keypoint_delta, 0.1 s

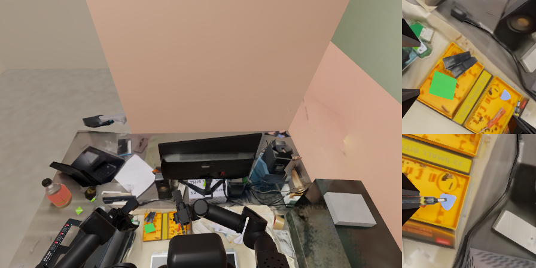R -100 1177 428, -16 97 21, 93 8 35, 9. L -340 1117 388, 29 92 25, 64 0 -77, 54. Camera 1253, 1 73 68, 100 -2 0

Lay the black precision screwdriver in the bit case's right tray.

R470516499498495518482497507 L500500500503500496497500503
